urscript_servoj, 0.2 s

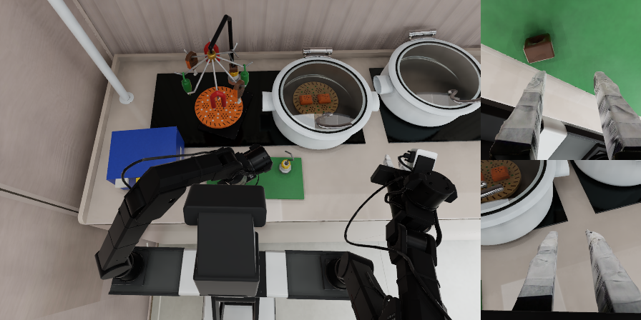R joints -21 55 -36 -1 6 0, 262 -404 241, 87 -24 -42, -26 -96 0, 28. L joints -60 126 -103 56 11 -91, 239 -9 69, 15 -6 -99, 54 -83 13, 42. Camera 9 -31 844, 37 2 -93, 3 -100 -1
servoj([-0.3633, 0.9530, -0.6259, -0.0156, 0.0995, 0.0022]) # right
rq_move(185) # right
servoj([-1.0409, 2.1944, -1.8029, 0.9699, 0.1912, -1.5948]) # left
rq_move(150) # left

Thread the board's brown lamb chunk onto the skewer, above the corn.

servoj([-1.0087, 2.2045, -1.8385, 1.0255, 0.1422, -1.6290]) # left
rq_move(149) # left
